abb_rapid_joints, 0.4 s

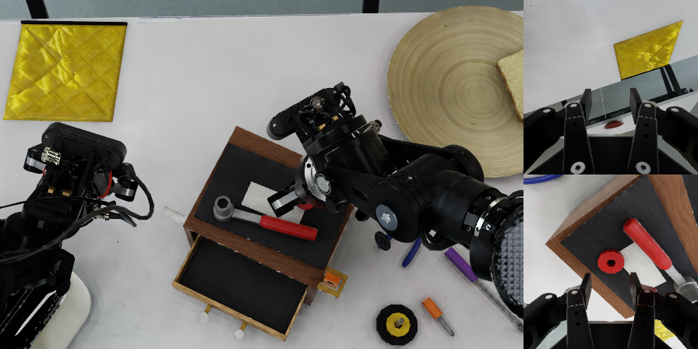R joints 108 -10 -33 74 -30 38 -18, 431 -66 180, 23 12 -97, -48 88 0, 47. L joints -97 37 39 -97 54 -1 30, 482 214 200, 65 -1 -76, 28 94 22, 45. Camera 101 5 1175, 33 -1 -94, -3 -100 0
T_ROB_R: MoveAbsJ [108.1,-10.4,-33.4,73.7,-29.6,38.3,-17.9], vmax, fine, tool0;
T_ROB_R: g_MoveTo 46.8;
T_ROB_L: MoveAbsJ [-96.7,36.6,38.6,-97.2,54.1,-1.0,30.2], vmax, fine, tool0;
T_ROB_L: g_MoveTo 45.0;

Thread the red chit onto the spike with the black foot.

T_ROB_R: MoveAbsJ [105.6,-8.9,-33.8,72.2,-30.7,37.0,-17.4], vmax, fine, tool0;
T_ROB_R: g_MoveTo 47.6;
T_ROB_L: g_MoveTo 45.6;
